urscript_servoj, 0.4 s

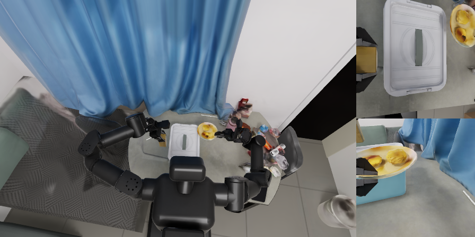R joints -29 -38 7 -69 -144 77 -52, 478 -228 211, 28 76 -58, -19 -55 -81, 6. L joints -95 66 -89 -127 45 51 -52, 385 152 291, 0 -46 -89, -100 2 -1, 37. Camera -187 23 1410, 55 3 -84, 6 -100 1
servoj([-0.5080, -0.6712, 0.1268, -1.2102, -2.5166, 1.3408, -0.9110]) # right
rq_move(240) # right
servoj([-1.6501, 1.1548, -1.5601, -2.2184, 0.7879, 0.8918, -0.9138]) # left
rq_move(167) # left

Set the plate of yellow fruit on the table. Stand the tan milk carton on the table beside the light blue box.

servoj([-0.3955, -0.7370, 0.0484, -1.2066, -2.3774, 1.4322, -0.7141]) # right
rq_move(255) # right
servoj([-1.5323, 1.1970, -1.5566, -2.1636, 0.6694, 0.7803, -0.9479]) # left
rq_move(189) # left
